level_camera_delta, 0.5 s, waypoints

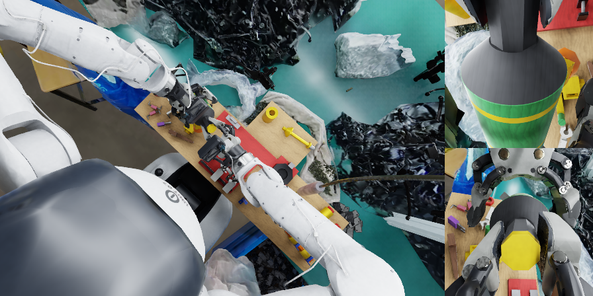R -43 696 134, -64 14 75, 70 -29 65, 28. L -63 747 177, 59 73 -34, -70 27 -66, 111. Camera 985, 0 100 8, 100 0 0

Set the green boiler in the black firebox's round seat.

R500500500500500500472 L508510496500500500500
